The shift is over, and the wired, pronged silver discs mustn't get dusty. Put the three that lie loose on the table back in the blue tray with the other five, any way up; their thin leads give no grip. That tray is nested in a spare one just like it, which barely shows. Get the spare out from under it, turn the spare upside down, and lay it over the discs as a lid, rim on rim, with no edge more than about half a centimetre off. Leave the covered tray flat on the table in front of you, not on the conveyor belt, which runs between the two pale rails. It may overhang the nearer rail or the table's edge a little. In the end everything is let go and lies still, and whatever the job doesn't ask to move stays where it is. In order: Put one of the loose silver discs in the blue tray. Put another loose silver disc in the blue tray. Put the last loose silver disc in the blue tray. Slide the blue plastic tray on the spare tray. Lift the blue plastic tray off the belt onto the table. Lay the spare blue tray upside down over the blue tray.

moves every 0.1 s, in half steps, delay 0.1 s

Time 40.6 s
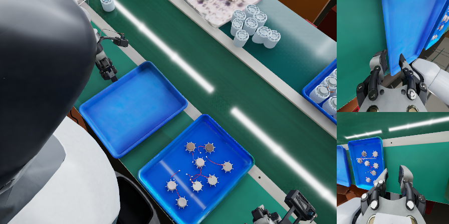C569 R568706254523583551566525429029e517638154 L450730371537581454549441436030e371648353

R492504500 L501502496
R492504500 L501502496
R493504502
R493504502
R494502500
hold
hold
R496502501
R496502501
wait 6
L496508496497498500500
L491516492494496500500
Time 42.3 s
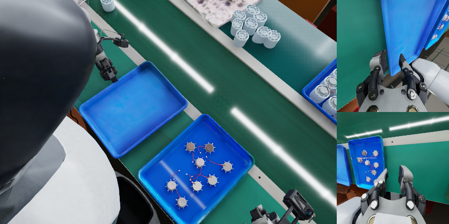C569 R567707254522583551566526429029e517638154 L450730370538580454549440436030e372649353

L496532487
L503542486
L503526489
L503516494500500500494
L503516497501500501494e506498506
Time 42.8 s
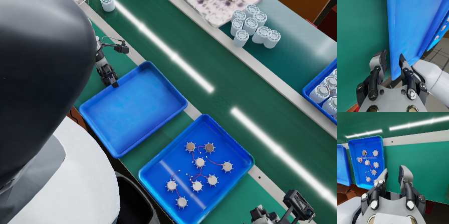C569 R567707254522583551566526429029e517638154 L450737368538579453550439438028e374651352

L501514496500500500472e506496506
L500504500500500500475
L497500503501500501487
L497500503501500501490
L497500503500500500490
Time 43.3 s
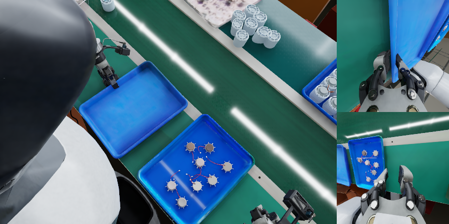C569 R567707254522583551566526429029e517638154 L451739367538579453549439438011e374651353

L497500503500500500490
L499492501
L500482500
L500468500
L499458501
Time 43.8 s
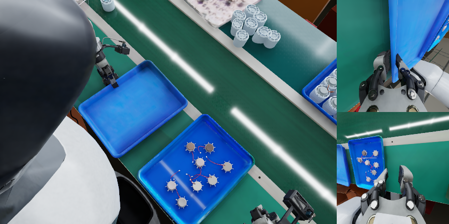C569 R567707254522583551566526429029e517638154 L450736367538580453549439438011e373650353

L499470501
L499488501
hold
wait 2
L506468503504502496490
L511436508510506490490
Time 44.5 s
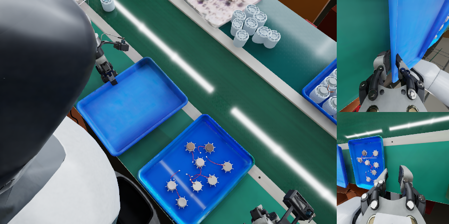C569 R567707254522583551566526429029e517638154 L450732367538580453549439437011e371647354

L523426517518512479490
L529434517522516474490
L531442511524516473490
L535444509524516473490
L534446505524516473490
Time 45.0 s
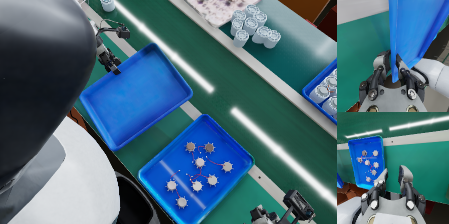C569 R567707254522583551566526429029e517638154 L457714371550578462527445421011e364639355

L535446504524516473490
L542442499524518473490
L549436495525518471490
L549438492522516474490
L547444489519514477490
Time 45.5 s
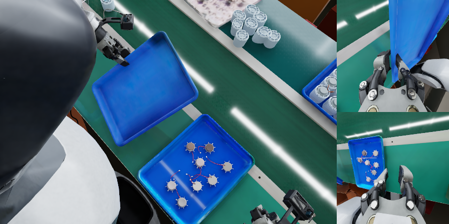C569 R567707254522583551566526429029e517638154 L468700370563571470503459409011e361635355

L546448487519512477490
L548446485519512477490
L546448481518514479490e504520493
L551448479518514476490e508526494
L553448477518514476490
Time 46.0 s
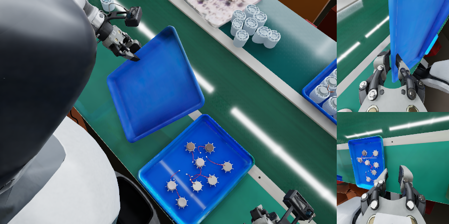C569 R567707254522583551566526429029e517638154 L479688367573563474486477404011e362636355

L551452474517514477490
L552448472518514476490
L551450471518514476490
L550450465518514476490
L552452464518514476490
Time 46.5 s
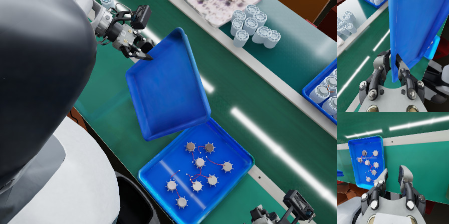C569 R567707254522583551566526429029e517638154 L491679360581553474472497404011e365642354

L550454460518514476490
L547456457518514476490
L546458453519514474490
L545460451519514474490e528540485
L543464447518516476490e529540484
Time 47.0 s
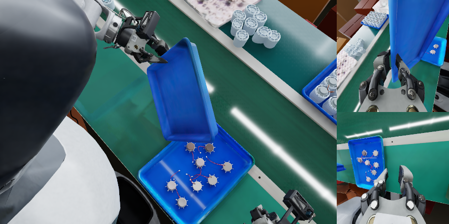C569 R567707254522583551566526429029e517638154 L502670350587540473462521410011e371650352

L543464447519516474490
L542470443519516474490
L540472439519516474490
L537476436519516474490
L534478436521516473490
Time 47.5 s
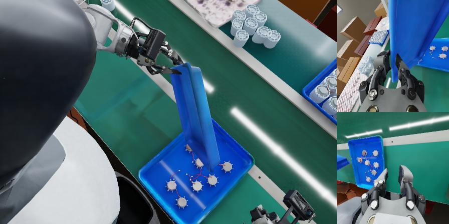C569 R567707254522583551566526429029e517638154 L512664337591527467458546422011e378658348

L532484433519516471490
L530486429521518470490
L526494427522518471490
L523498430524518473490
L519504432521518473490
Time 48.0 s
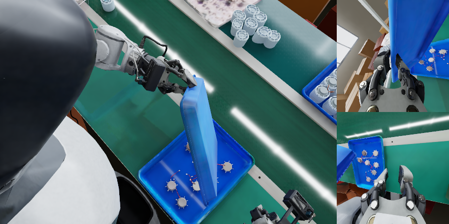C569 R567707254522583551566526429029e517638154 L519663321590512457462570440011e384663345

L517506433521518473490
L513516435522516474490
L512518436524516473490
L506526439522518471490
L503530442522518471490
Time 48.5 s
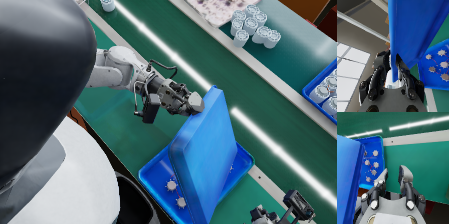C569 R567707254522583551566526429029e517638154 L522667306584500446475589461011e390665344

L501538448522518474490
L499538452522518474490
L501522473514510486490
L498522479513508487490
L495522479515510481490
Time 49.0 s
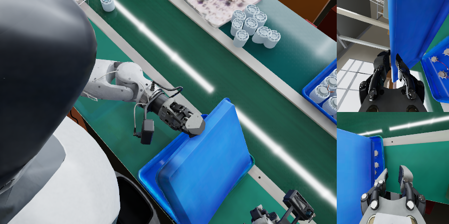C569 R567707254522583551566526429029e517638154 L522675298577495436490597479011e395667343

L495528476514512483490
L500514486507506490490
L500512492506506491490
L497512492507506490490
L497514492508506491490
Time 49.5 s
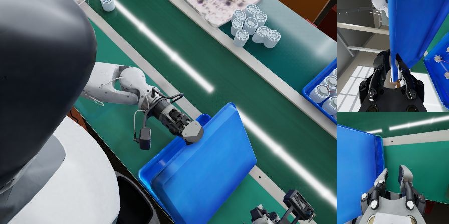C569 R567707254522583551566526429029e517638154 L521681294572493431498599488011e398667343

L497510492507504493490
L497508494506504491490
L496508493506504491490
L498510493507504493490
L498506493504504496490
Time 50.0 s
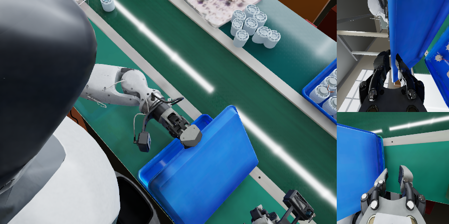C569 R567707254522583551566526429029e517638154 L520684293569493428504600494011e399668342

L499500496
L500496497
L500496497
L500496497
L500496497
L501496499
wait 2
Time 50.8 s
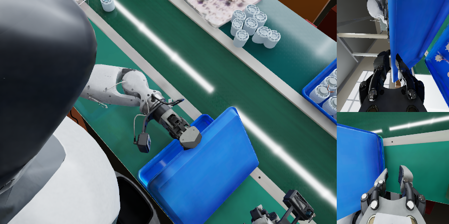C569 R567707254522583551566526429029e517638154 L520684293568493427505600495011e400668342

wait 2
L501510501500502497490
L501524504
L501530504
L501526501
L500520500
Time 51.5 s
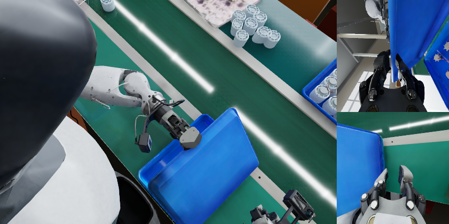C569 R567707254522583551566526429029e517638154 L521688293567492427506600494011e401668342

L499516499
L490520510510500507514
L480524520517500514511
L476532527521500518514
L478534523521500518506
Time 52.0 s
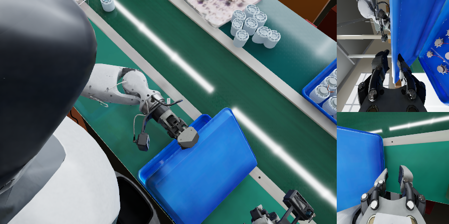C569 R567707254522583551566526429029e517638154 L518694296567504426498600504022e399666344

L479538522520500520509
L479538522520500520507
L483540520520500517510
L485540519519500515507
L483544517519500518509
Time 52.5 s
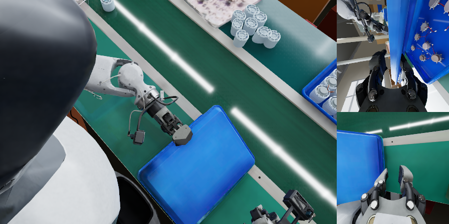C569 R567707254522583551566526429029e517638154 L513702301565525428484597519035e396662349

L483544517519500518506
L487544516519500515509
L489546514519500515506
L489546511519500515509
L490546510517500514507
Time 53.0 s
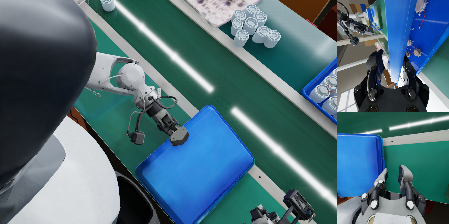C569 R567707254522583551566526429029e517638154 L509715305559547435469588536049e397660351

L492544509514498514510
L496540507513498513507
L496532504510500510500
L497518503506500506500e513488513
L500516503504500504505e513486515
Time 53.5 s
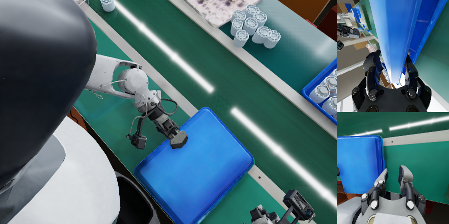C569 R567707254522583551566526429029e517638154 L508723306555557439462582543059e399659352

L499518504507500504505
L499520504506500506500
L497518503504500504500
L499516504504500504500
L497518503506498506500e510490510
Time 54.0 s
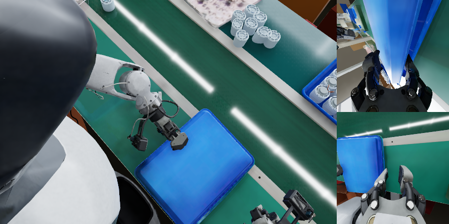C569 R567707254522583551566526429029e517638154 L508726307553561441460579546063e401658354

L500514503504498504500e511488511
L497510503
L497506506
L499504504
L499502504
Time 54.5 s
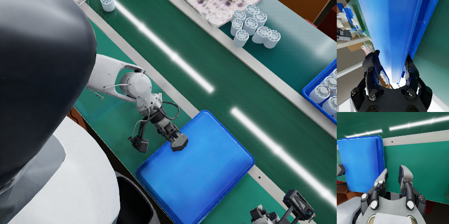C569 R567707254522583551566526429029e517638154 L508728307552563443458577547063e403657355

L499502504
L499502504
L499504504
L499504504
L500502503
hold
L499502504
L499502504
L500502503
L499502501
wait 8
L500510500
L503520497
L503514497
L501504496
L496498504
L489498511
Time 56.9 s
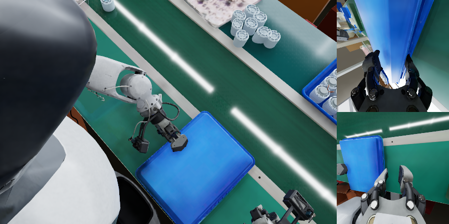C569 R567707254522583551566526429029e517638154 L508730307552564443458577548063e403657355

L485500516
L485498516e492484514
L487496516e493482516
L488498519
L485498521
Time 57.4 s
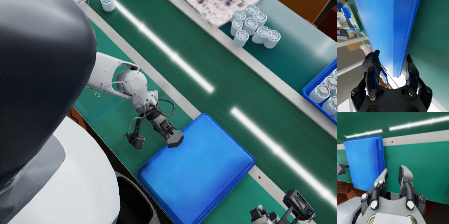C569 R567707254522583551566526429029e517638154 L504730311552564443457577547063e400654357

L479498522
L468488536
L458478546
L471482536
L471456536
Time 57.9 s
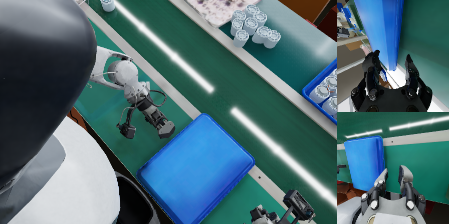C569 R567707254522583551566526429029e517638154 L496728320552564443457577548063e393649360

L462426542
L470412549
L479412533
L492442514
L500478508
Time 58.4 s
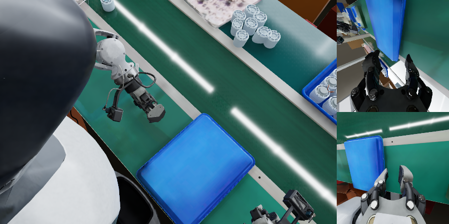C569 R567707254522583551566526429029e517638154 L489711327552564443458577547063e384640363

hold
hold
hold
hold
hold
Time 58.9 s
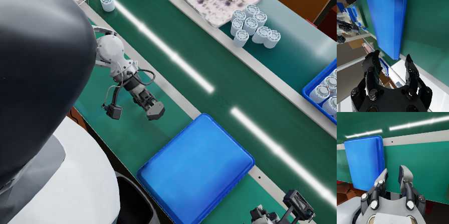C569 R567707254522583551566526429029e517638154 L489710327552564443458577547063e383639364

hold
hold
hold
hold
hold
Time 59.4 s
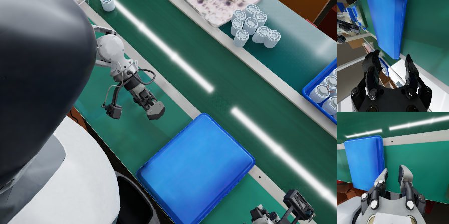C569 R567707254522583551566526429029e517638154 L489710327552564443458577547063e383639364

hold
hold
hold
